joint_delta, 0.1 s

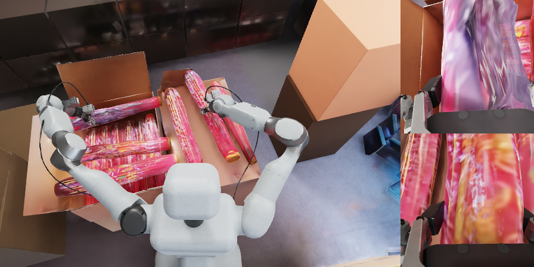R joints 55 62 -96 86 139 -33 26, 660 -54 885, 49 21 -85, 39 -92 0, 77. L joints 124 41 -40 -34 -86 -26 76, 593 562 899, 35 -37 -86, -92 -33 -24, 76. Camera -170 -32 2023, 51 1 -86, 1 -100 -1

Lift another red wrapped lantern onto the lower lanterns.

R502499500501501500500460 L500500500500500500500459
